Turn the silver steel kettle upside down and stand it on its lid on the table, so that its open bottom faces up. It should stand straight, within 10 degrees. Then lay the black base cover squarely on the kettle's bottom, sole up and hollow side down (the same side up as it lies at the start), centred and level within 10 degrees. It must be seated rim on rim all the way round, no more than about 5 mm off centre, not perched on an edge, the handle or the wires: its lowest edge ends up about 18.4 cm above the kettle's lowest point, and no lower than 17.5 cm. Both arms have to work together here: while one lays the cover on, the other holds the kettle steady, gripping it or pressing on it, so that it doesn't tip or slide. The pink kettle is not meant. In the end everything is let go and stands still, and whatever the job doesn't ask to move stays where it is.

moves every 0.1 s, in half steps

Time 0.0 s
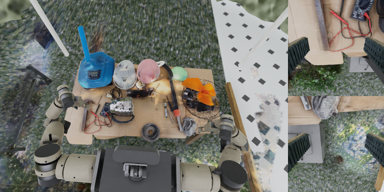C564 R611782316497600500600503496076e649747291 L392778354502600502600499494076e360743319

R482502505504498500500 L516502501502490498474
R465504512506496502500 L534506500502480498474
R441508521510492501500 L556510503502470498482e515494511
R423510528514490501500e464500530 L573512508504462496500e517490513
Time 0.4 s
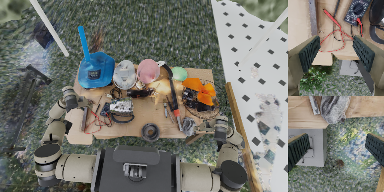C564 R601784320496600507600504501076e644748295 L402780354503600504599496513050e364743321

R412512531514488503500e456502530 L577514510506456496500
R408514535516486503500 L587514509506452494500
R404516533516486503500 L591516507504452494500e551504515
R406516531516486501500 L588518505504452494500e547500514
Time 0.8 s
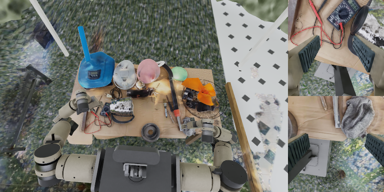C564 R581787327493598519599505511076e633750301 L420783356505599510587491548050e375745324

R407516527516486501500e427528514 L582518502506454494500
R409518525516488503500e426536506 L582518498506454494500
R411520519516488503500 L580520492504452494500
R415522515516486503500 L577522486504452494500e566520495
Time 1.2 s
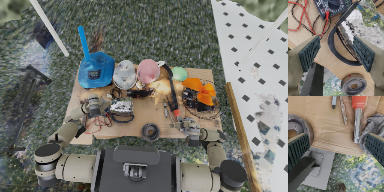C564 R561791333489595531598505521076e619755302 L437787356504599515563485577050e390750324

R418524510516486503500e445532487 L575524478504452494500e565522489
R422524506516488501500e443536481 L571524474504452494500
R420528500514488501500 L568528468504452494500
R424532500516486501500 L564530465506452496500
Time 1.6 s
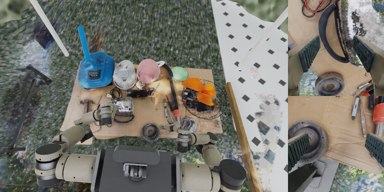C564 R544796334484590541595503530076e609761299 L452793350502598520529480594050e404756319

R430538498516486503500 L560534463506454496500e589552439
R434542494516486503500e476534469 L558540461504454494500e592556423
R450546495514488501500e484536465 L550544461502456492500
R460550492512490501500 L536544470502462494500
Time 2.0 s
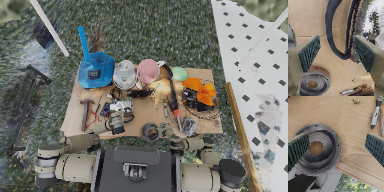C564 R531805334477584550592501540076e606767294 L463801343498597524495476597050e421766305

R478544495508494500500 L521538479502472496500
R494536496504496500500 L509532487500480498500e531522446
R500518498 L504516494500490498500
R502504498 L502504496
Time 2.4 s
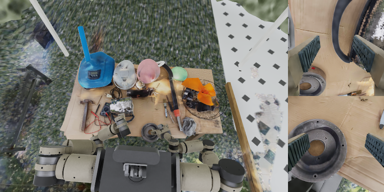C564 R529811333476582552591500542076e608769290 L465806341497597524482475595050e427770295

hold
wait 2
R498532500 L496534508
R496562498 L495568514500502502500
R500574496 L493580516
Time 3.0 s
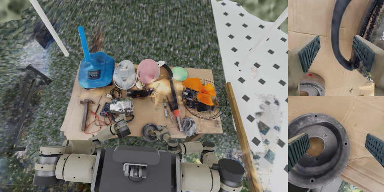C564 R528819333475582552591500542076e609771288 L465816343497597525483475595050e424773293

R502578498502500500500 L493582518e496522462
R504558498 L495560512e512516459
R504538498 L498540504
R500518500500500500460 L498518504498500500460
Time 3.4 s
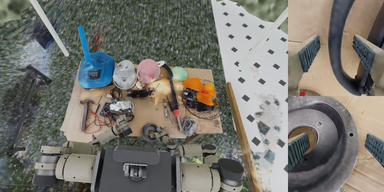C564 R528830333475581552591500542072e611774284 L464827346497597524483475596045e423776288

R500504500500500498460 L498504500500500500460e508500492
R500500500500500500460 L500500500500500500461e508500492
R500500500500500500460 L502502498498500500480
R502500500500500500460 L500500500500502500484
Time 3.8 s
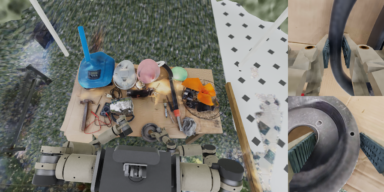C564 R528830333476582552591500542061e611774284 L464827346496597524483476595017e424776287

R500500500500500500460 L500500500500502500484
L500500500500500500484
hold
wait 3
R500492500 L500490500
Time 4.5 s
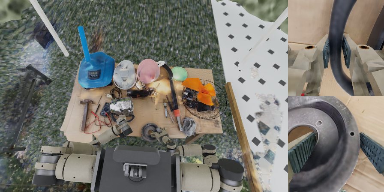C564 R528830333476582552591500542061e611773284 L464827346496597524483476596016e424776287

R500484500 L500480500
R502472504 L510476499500502494490
R504464506500498500490 L516474497499502486490e513500485
R508456508 L526470493499502476490e507506478
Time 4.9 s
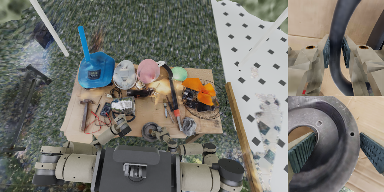C564 R529824333476582552590500543061e611772286 L466821345504597523483478596016e425776286

R513452511500498500490 L537468486498502468490
R515452515 L543464484498506460490
R519452517500498500490 L549462481495506452490
R521454519 L547458481495506450490
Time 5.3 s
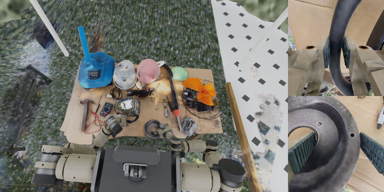C564 R533813336475582551590500544061e614769290 L477813341536591520482486597016e423779280

R521456521500498500490e512494505 L545456482495506452490e461520486
R521456521e510494503 L543458484495506452490e449522489
R521458519500498502490 L539462484497508452490
R523458523 L537468482495506452490
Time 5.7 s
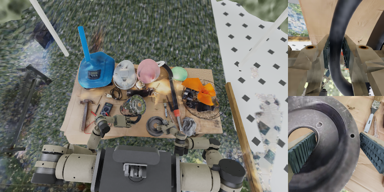C564 R538804341474582551589500546062e616766293 L487804337569571514484496599016e415783276

R523458525500498500490 L535470484495506452490
R521458525 L533476484495506452490e438520473
R521458525502498500490e504492508 L533480482495506452490e431518476
R521458525e502494506 L527490483495508452490
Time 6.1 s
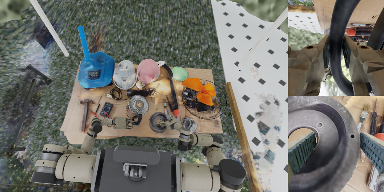C564 R543795346473582551588499547062e619762296 L495798333591541508489505599016e405787269

R519460525500498502490 L529492484495508452490
R519458527 L523500489496506460490
R519456527500498500460 L520502491498504464490
R517456527500498500460e491488515 L514510493499502474490
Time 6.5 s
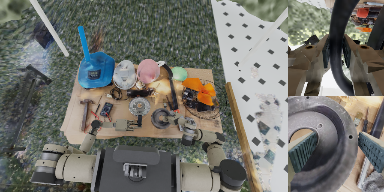C564 R547786351472582550587500549060e620758300 L500798330599512503496510599017e402787267

R516456529500498500460e485492513 L510516495499502484490
R509462524 L504518498500502492490e487500511
R507464522 L500520502e484500509
R505474516 L500520500
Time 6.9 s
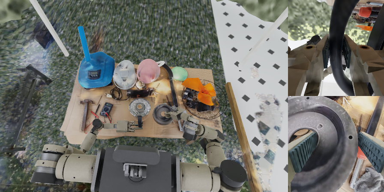C564 R549779356472582550587500550060e618755303 L501803330600507502497512599017e401787269

R505482512e478506501 L500514502
R502490506e474516495 L500510502
R496498498 L500510500
L500508500
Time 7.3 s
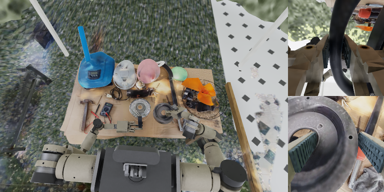C564 R550777357472582550587500550060e615756303 L501805330600507502498510599017e401787269

L500506502
Re488510495
Re488510495
hold
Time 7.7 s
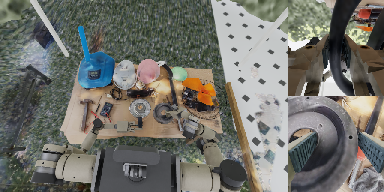C564 R550777357472582550587500550060e614757302 L501805330600507502497510599017e401787269

hold
hold
hold
hold
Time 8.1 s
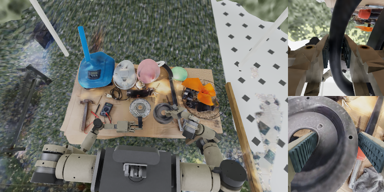C564 R550777357472582550587500550060e613757302 L501805330600507502497510599017e401787270

hold
hold
R482498507
R463498512
R439496517500498502490
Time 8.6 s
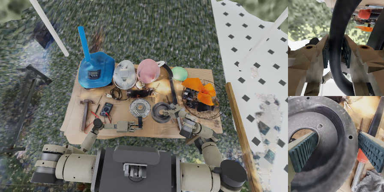C564 R544777359471582550587500550060e609756304 L501805330600507502497511599017e401787270

R421494522
R411494527e420486510
R403494527500500502490e414486507
R399496525
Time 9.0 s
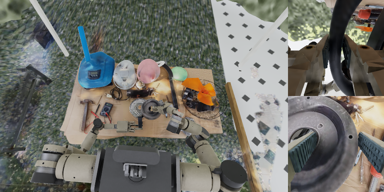C564 R524776365470582549587502550060e593752306 L501805330600507502497511599017e401787270

R401498527500500504490
R417500522
R433502518
R457500512
